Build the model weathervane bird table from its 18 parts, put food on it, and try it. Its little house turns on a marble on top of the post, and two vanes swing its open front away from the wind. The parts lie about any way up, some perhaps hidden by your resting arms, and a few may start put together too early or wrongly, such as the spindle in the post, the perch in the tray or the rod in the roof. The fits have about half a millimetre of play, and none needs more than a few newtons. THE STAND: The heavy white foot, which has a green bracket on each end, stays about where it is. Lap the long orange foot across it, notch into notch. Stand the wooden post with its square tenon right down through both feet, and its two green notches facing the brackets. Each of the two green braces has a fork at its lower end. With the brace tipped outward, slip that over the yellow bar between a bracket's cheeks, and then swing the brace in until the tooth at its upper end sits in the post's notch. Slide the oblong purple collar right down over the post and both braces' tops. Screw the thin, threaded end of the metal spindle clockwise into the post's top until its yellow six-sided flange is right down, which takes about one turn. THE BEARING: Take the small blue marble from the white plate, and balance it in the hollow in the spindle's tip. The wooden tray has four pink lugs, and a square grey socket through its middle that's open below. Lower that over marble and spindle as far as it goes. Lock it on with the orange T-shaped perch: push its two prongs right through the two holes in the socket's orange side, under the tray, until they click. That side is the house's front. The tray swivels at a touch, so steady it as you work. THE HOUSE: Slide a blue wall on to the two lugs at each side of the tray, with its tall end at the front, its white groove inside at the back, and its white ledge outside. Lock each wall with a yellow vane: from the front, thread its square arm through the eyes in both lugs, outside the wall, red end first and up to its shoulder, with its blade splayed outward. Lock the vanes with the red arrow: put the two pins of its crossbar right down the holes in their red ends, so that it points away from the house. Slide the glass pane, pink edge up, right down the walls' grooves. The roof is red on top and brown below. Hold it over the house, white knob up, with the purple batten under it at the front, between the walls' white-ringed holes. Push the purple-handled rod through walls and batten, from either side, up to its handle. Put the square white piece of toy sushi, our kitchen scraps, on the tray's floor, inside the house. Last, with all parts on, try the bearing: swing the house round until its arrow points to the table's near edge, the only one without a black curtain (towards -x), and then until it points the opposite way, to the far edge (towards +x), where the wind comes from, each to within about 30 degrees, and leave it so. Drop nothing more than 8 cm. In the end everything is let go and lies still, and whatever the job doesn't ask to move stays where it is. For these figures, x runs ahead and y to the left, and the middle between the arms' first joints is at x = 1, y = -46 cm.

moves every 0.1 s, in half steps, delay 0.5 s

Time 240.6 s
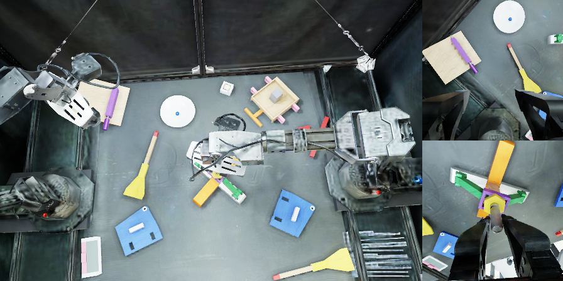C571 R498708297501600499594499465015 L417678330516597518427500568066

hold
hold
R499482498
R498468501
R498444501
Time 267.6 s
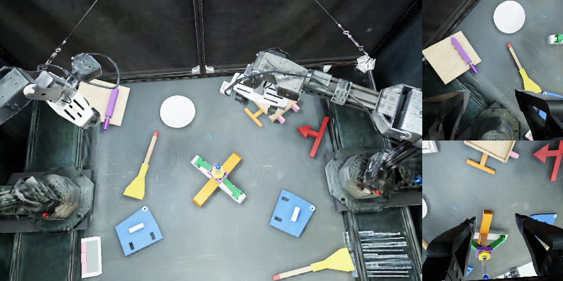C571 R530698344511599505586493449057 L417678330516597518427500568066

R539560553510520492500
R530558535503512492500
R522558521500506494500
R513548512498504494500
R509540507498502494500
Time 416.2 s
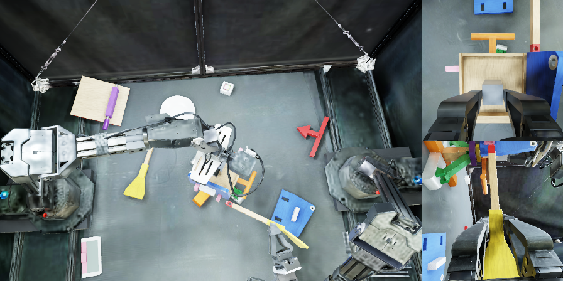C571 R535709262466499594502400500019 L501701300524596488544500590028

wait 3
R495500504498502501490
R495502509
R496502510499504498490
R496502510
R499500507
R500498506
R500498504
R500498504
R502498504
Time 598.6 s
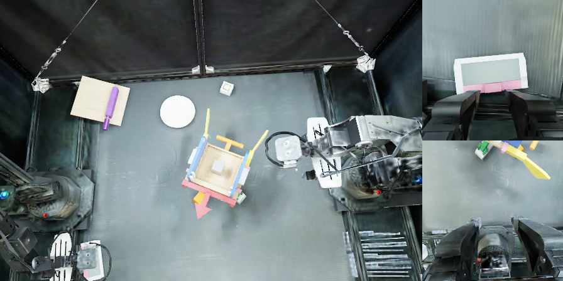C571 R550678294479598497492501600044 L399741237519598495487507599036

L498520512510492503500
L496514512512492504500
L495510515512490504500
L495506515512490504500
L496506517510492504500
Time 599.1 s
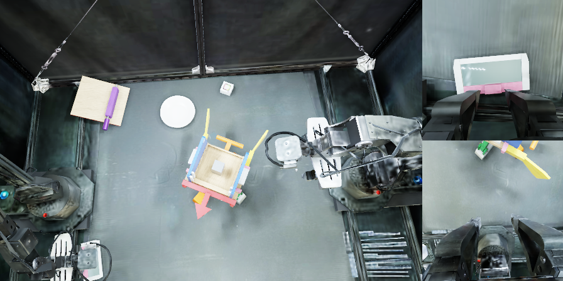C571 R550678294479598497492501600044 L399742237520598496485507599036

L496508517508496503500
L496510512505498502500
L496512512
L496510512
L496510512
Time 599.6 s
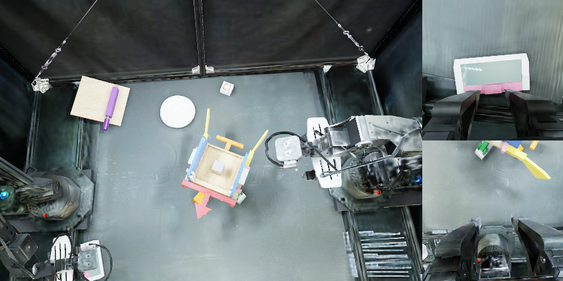C571 R550678294479598497492501600044 L399742237519598502480502598036

L496508512
L496508512
L497506514
L496506512
L496506512
L496506512
L498504512505498502465
L498504512503498503465
L496506512503498503476
L497506510503500501476
L497506510503500501476
L498506512
L498510512
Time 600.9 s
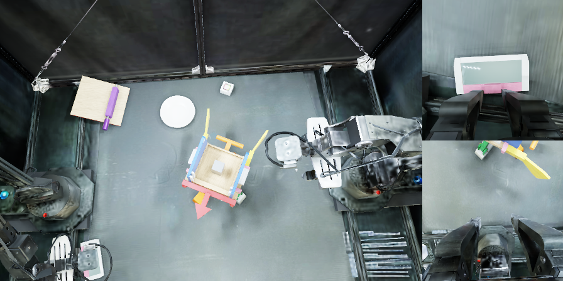C571 R550678294479598497492501600044 L399742237519598502480501598025

L498512512
L497512514
L500500500500500500490
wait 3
L498504505
L498502505
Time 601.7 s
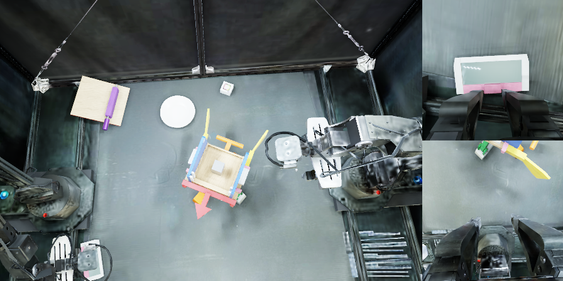C571 R550678294479598497492501600044 L399742236519598501480503598025

hold
L499502503
hold
L498504505
L499502503
hold
L499502503
L499504503
L499502503
L497502503
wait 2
L499502503
L499502503
L500502504
L500502504
L500502504
hold
L499502503
L499502503
hold
L502490504
L504478505
L506466500
L508462499
L507462497
L510462498
L510462498
L508462499
L507474497
L505486496
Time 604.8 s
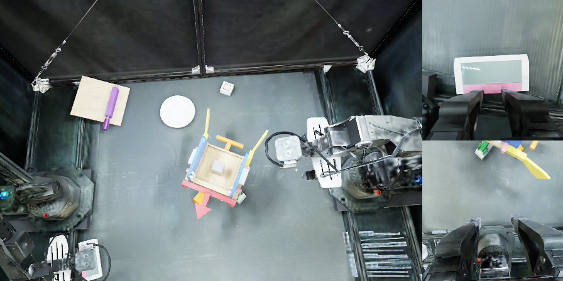C571 R550678294479598497492501600044 L399736237519598502480502598025

L505494496
L503496497
L503496497
L503496497
L503496497
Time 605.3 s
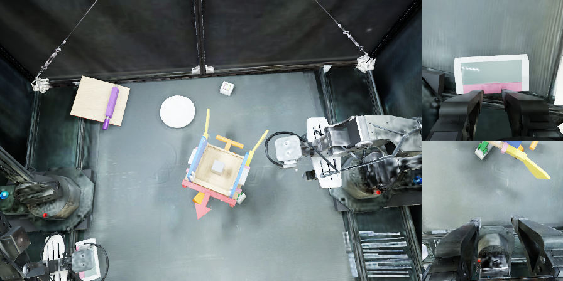C571 R550678294479598497492501600044 L400730237518598502479501598025

L503496497
L503496497
L503496497
L503496497
L503498497
L503498497
L503496497
L503496497
L503498497
L503496497
L503498497
L503498497
L503496497
L503496497
L503498497
L503498497
L503496497
L503496497
R492498506498502501523 L513486501503510497490
R482498509496504500523 L522472506505518496490
R463496522488506498513 L540454514511530491490
R448492530485506500500 L554442521516536487490
R429490542478512500500 L570430529526548485490
R414486548473514503500 L583420539533556484490
R412484549472514505500 L594416544540560486490
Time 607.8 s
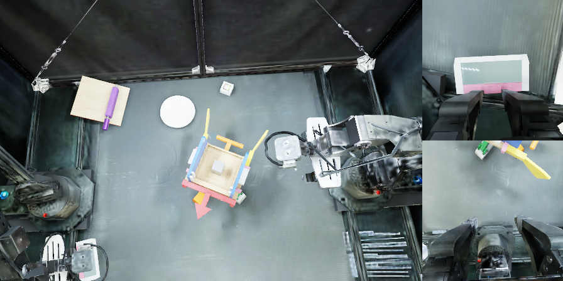C571 R549679294480598497493502600065 L401728238519598503485500599025

R416484548473514507500 L600414548546562485490
R426484541476512510500 L602418549551560488490
R435484536480510510500 L605420550555558491490
R447484528485508511500 L605422550559554495490
R455484523487506510500 L606424552562552498490
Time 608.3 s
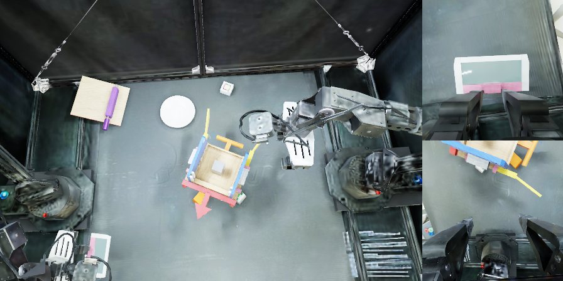C571 R534678304480596482502519598067 L416714245531594514524478595025

R467484516491504510500 L606424552566548503490
R479484511495504509500 L606424552567542505490
R489486505499502507500 L604424552569538510490
R494488500 L604422552573534513490
R496488500 L603422555573528520490
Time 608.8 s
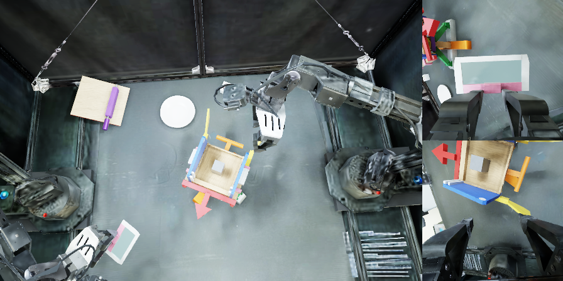C571 R521677311474592470509533594067 L438697256546582534561443555025

R497488499 L603422555574524522490
R498488501 L603424555574516528490
R497488499 L601424556573512530490
R498488501 L596432554570506534490
R498488501 L591436553566502533490
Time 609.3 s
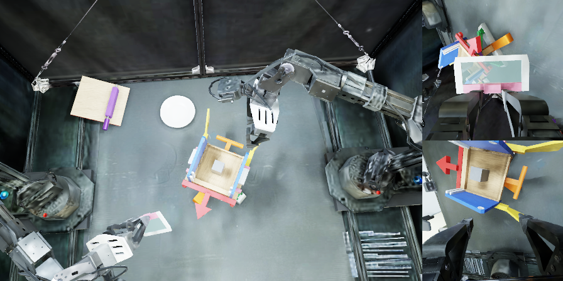C571 R519677313472591468510535593067 L460682267553562558578438496025

R497488499 L580448547557496533490
R497488499 L572456544550494531490
R497486499 L558472537540492524490
R500488500 L548484532534492520490
R499488498 L527500519519494509490
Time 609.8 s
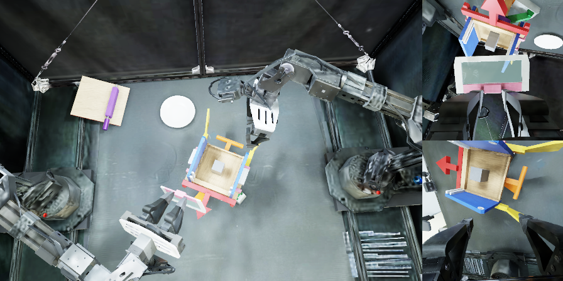C571 R519677313472591468510535593067 L482670278547537581588475460025

R499488498 L513512510510498503490
R499488498 L503508503
R497488499 L500504504
R500488500 L498500505
R498488501 L500494504
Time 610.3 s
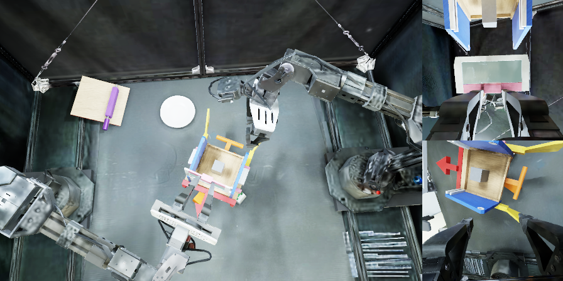C571 R519677313472591469510535593067 L494668284537520591592507461025

R497490499 L500492504
R499488498 L498492505
R499488498 L498490505
R499488498 L498492505
R497488499 L498490505
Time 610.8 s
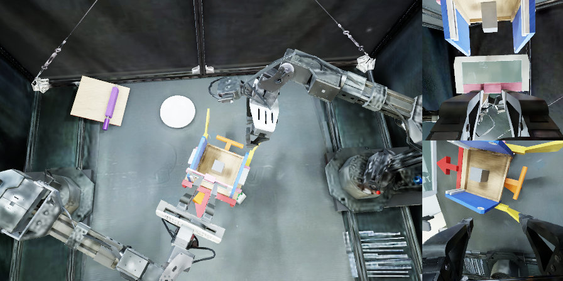C571 R519677313472591468510535593067 L495671284537520591592508461025

R498488501 L500490504
R497488499 L500490504
R500488500 L500490504
R500488500 L500490504
R500488500 L498490505
R500490500 L498490505
R500490500 L498490505
R500490500 L498490505
R500494500 L498490505
R501494497 L498488505
R502492499 L500488504
R501494497 L498488505
R501494497 L498490505
R501494497 L498490505
R500494500 L500488504
R501494497 L498490505
R501494497 L498490505
R500494500 L498490505
R501494497 L499494507502498495490
R500494500 L499500509502498495490
R502494499 L499504509504498494490
R501494497 L498506512504498494490
R502494499 L498502512504498494490
R501494497 L497500510505498496490
R501494497 L497496510
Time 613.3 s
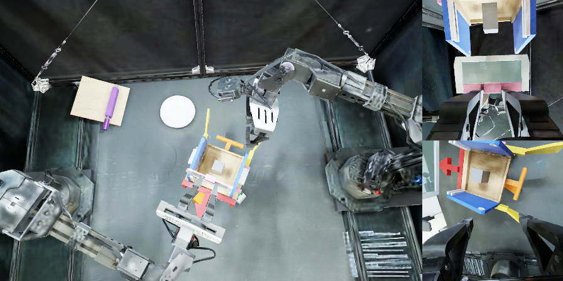C571 R518677313471590468509536593067 L495672284537519591592507462025

R501494497 L497494510
R500494500 L499492507
R502494499 L497490508
R501494497 L497488508
R501494497 L497490508
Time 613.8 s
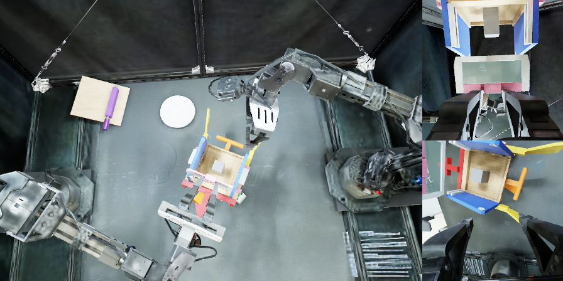C571 R518677313471590468509536593067 L495674285536517592593505463025

R500494500 L496490506
R501492497 L498490505
R501492497 L496488506
R500494500 L496490506
R501494497 L498488505
R501494497 L497488508
R500494500 L498488505
R501494497 L497488508
R501494497 L496488506
R500494500 L498488505
R501494497 L497488508
R500494500 L497488508
R500494500 L497488508
R501494497 L497488508
R501494497 L496488506
R501494497 L496488506
R501494497 L499490507
R501494497 L497490508
R500496500 L496490506
L498492505
L498488505
L498490505
L496492506
L496494506500498496490
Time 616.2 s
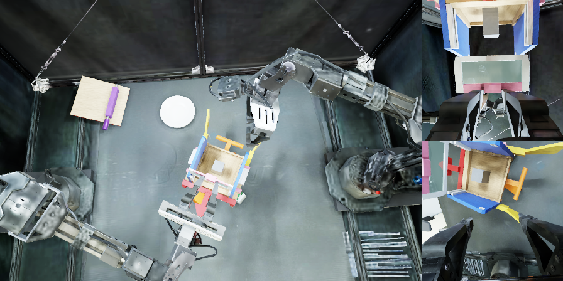C571 R518676313470590468509536593067 L495674285536516592593505463025

L496496506
L497496503
L497496503
L498498505
L498496505
L498496505
L498496505
L499496503
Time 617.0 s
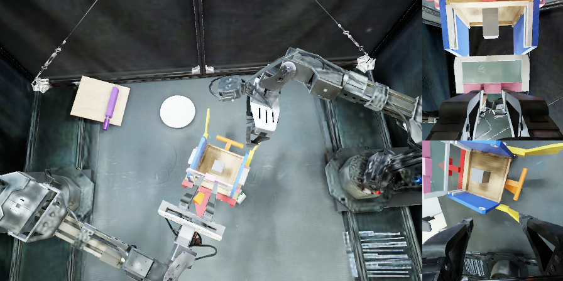C571 R518676313470590468509536593067 L495675286536516592593504463025

L499496503
L497494503
L497492503
L498494505
L498494505
L499494503
L498494505
L498492505
L498492505
L499494503
L499494503
L497492503
L498494505
L499494503
L498494505
L498492505
L498494505
L498492505
L499492503
L499494503
L499494503
L499496503
L497498503
L499502503
L499504503
L499504503
L501506502
L501504502
L501504502
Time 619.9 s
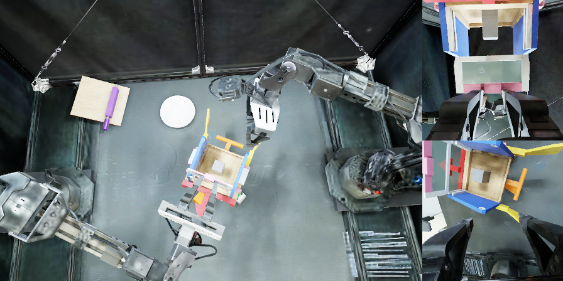C571 R518676313470590468509536593067 L495676286535516592593504464025

L501504502
L499504503
L499504503
L501504502
L501504502
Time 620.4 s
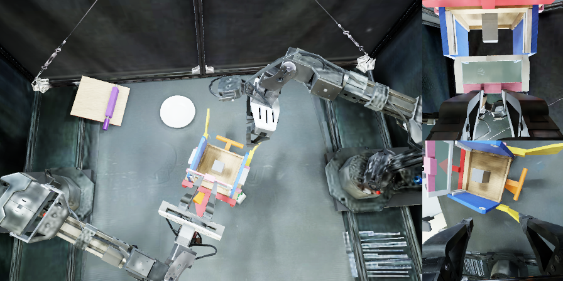C571 R518676313470590468509536593067 L495677286535516592593504464025

L501504502
L499502503
L501500502
hold
hold
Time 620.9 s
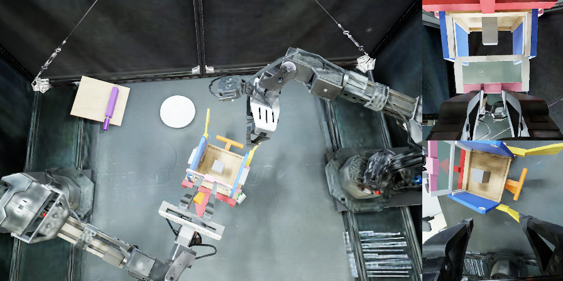C571 R518676313470590468509536593067 L495678286535516592593504464025

hold
hold
L499498503
L501498502
L499496503
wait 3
L499500503
L500502500
L501502502
L499504503
L500512500
L501516502
L500514500
L500516500
L500516500
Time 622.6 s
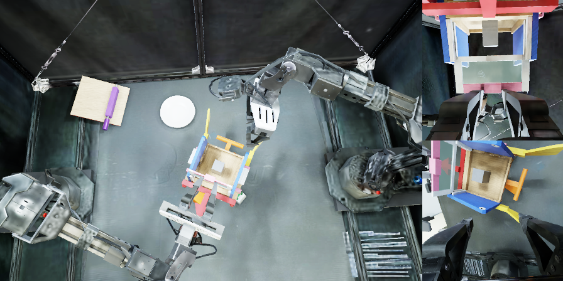C571 R518676313470590468509536593067 L495679286536516592593504464025

L501518502
L500516500
L498518501
L498516501
L498516501
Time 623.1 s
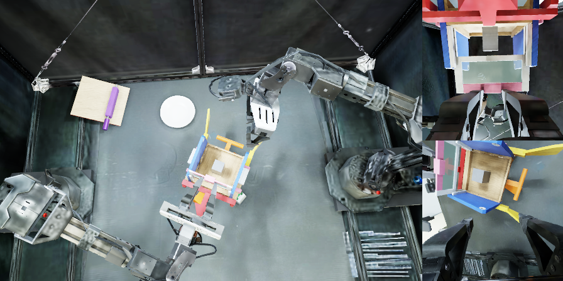C571 R518676313470590468509536593067 L494682286536515592593503464025

L500518500
L500516500
L500500500500500500490
L500500500
hold
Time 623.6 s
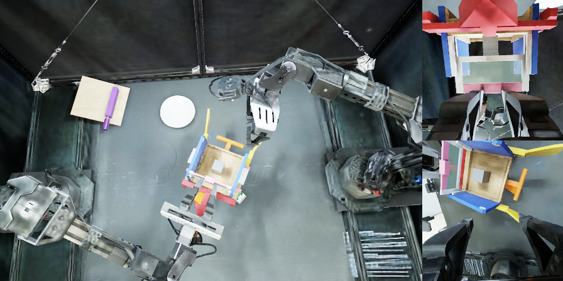C571 R518676313470590468509536593067 L494685286536515592593503463025

hold
L499502503
L499506503
L500510500
L500512500
L500516500
L500520500
L500526500
L500500500500500500490
L500500500
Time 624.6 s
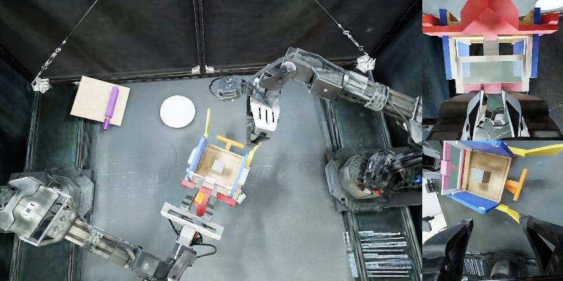C571 R518676313470590468509536593067 L495686286536515592593502463025

hold
hold
L500502500
L500504500
L500508500499500503490
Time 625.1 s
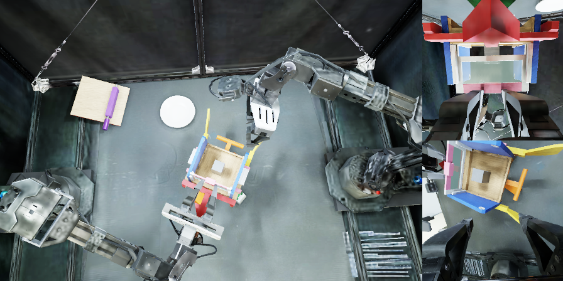C571 R518676313470590468509536593067 L495688286536515592593502463025

L500510500
L500514500
L500514500
L500514500
L500514500
L499512498
L499512498
L499512498
L500512500
L499512498
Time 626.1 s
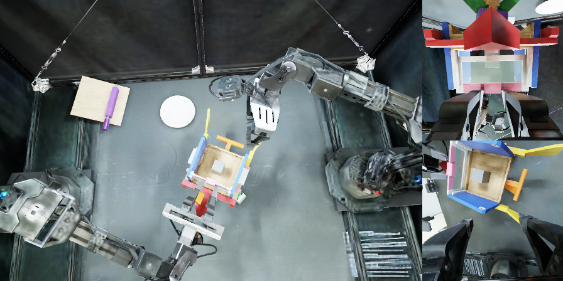C571 R518676313470590468509536593067 L495690286536515592593503463025

L497510499
L499510498
L500510500
L498508501
L499510498
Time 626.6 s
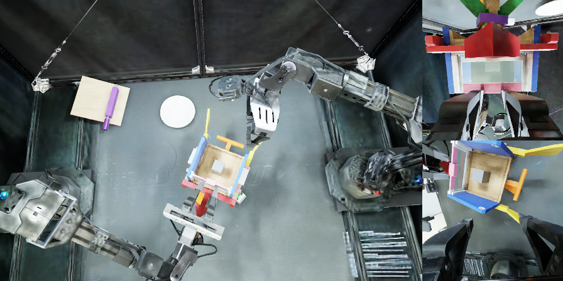C571 R518676313470590468509536593067 L495691286536515592593503463025

L499510498
L499508498
L499510498
L499508498
L499506498
L499508498
L498508501
L500504500
L499500498
hold
hold
L499502498500500500514
L500500500500500500514
L500500500500500500511
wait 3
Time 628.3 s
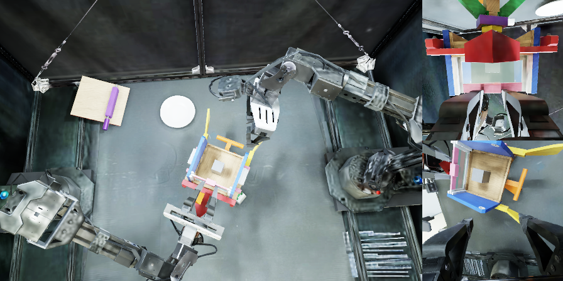C571 R518676313470590468509536593067 L495692286536515592593503463026

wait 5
R497496508500508500468 L494496485
R492496516499518498468 L490492470
R485492528500534500481 L475482450497498499511
R479490539503544501500 L466474434495498498511
R473488550502556504500 L435460462483482490506
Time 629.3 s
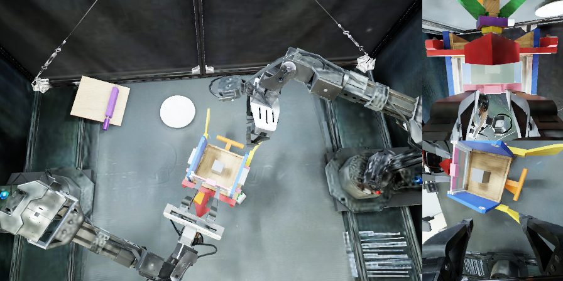C571 R518676313470590468509536593067 L495692286536515592593503463038

R472482557502564506500 L408448497472468484500
R469476567500572511500 L387446536461452473500
R467474572500574515500 L379458554459442469500
R466472575497576519500 L382478566460436467500
R464472575496576521500 L389492572460432467500
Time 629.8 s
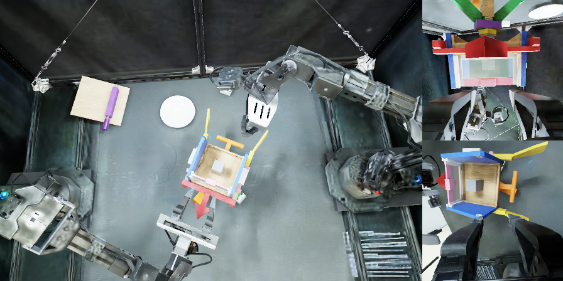C571 R515675318464590477533536587036 L488691278532517593594502467048

R467474572495568524500 L400504573464432465500
R468476569495562526500 L407512573467432462500
R475480565494556526500 L415520572471432462500
R478484557493550525500 L419522570473430461500
R483488548494540522500 L423524571477430460500
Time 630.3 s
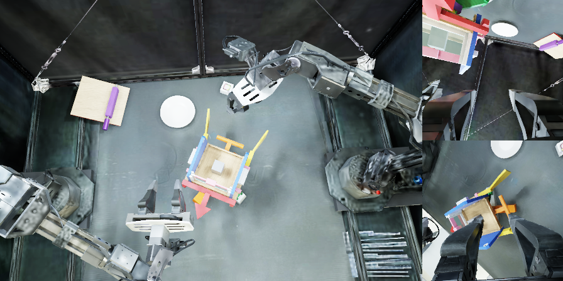C571 R508671332449586500573543553036 L464683290498541591596475514048

R485492543494534518500 L427526569481430458500
R488496535497526514500 L429528568483428459500
R491500530496522512500 L432528565486428460500
R495506524499516507500 L434528566488428461500
R499508518499510503500 L435528563490428461500
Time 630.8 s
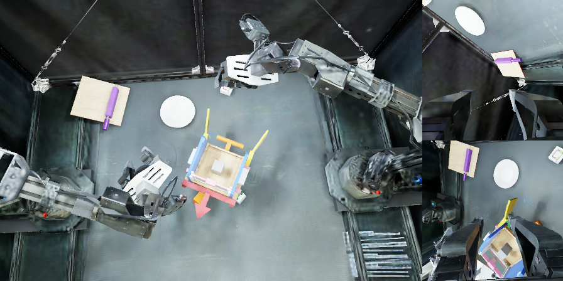C571 R501666344437575520578561517036 L445687307469564570562458566048

R501510513 L440528564492426460500
R502510510 L442530565495426461500
R501512508 L447534565497426462500
R502510510 L450538568497424462500
R500508506 L457544570500424463500
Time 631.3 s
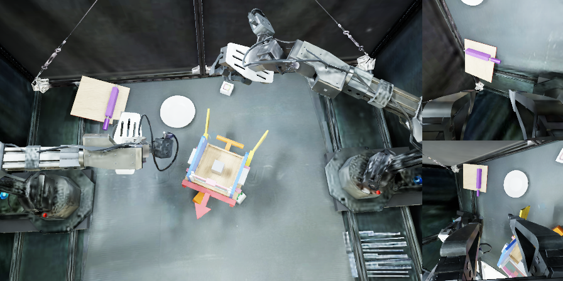C571 R499664349433569527572569503036 L429693324458581542502455589048

R500510504 L461550572501424465500
R500512504 L471560572500426468500
R500508504 L480566573500428470500
R499510503 L492570570502436473500
R500508504 L503566570505444474500
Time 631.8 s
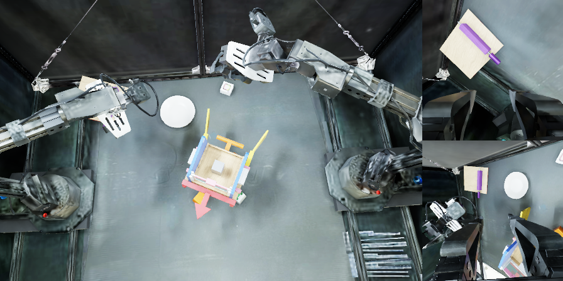C571 R499664350433569528572569502036 L415700339466592517440465572048

R500510504 L509564559504458479500
R500510504 L507560549504466483500
R499508503 L509550533504482490500
R499508503 L505544517501492493500
R500508504 L505534507
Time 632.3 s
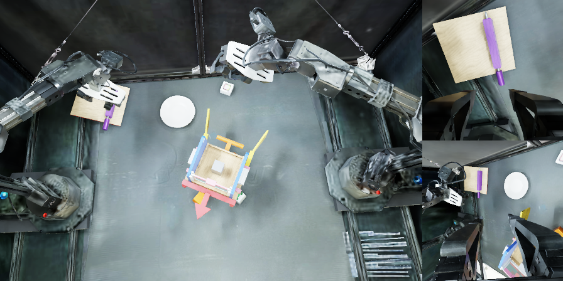C571 R499664350433569528572569503036 L409714354480598503406480528048

R499508503 L503526503
R501508502 L505516502
R501508502 L504508500
R501508502 L507506501
R499508503 L504504500
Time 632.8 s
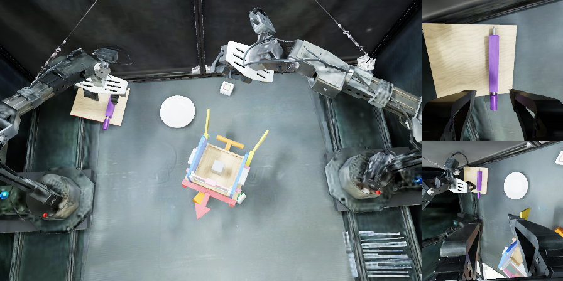C571 R499664350433569528573569503036 L409725360486599503402486514048

R499510503 L505504502
R501508502 L505504502
R499508503 L505504502
R499508503 L504504500
R499508503 L505504502
R499508503 L504504500
R498508501 L503504501
R501508502
R499508503 L504502500
R498506501 L504502500
R498506501
R501504502 L504502500
R500504500
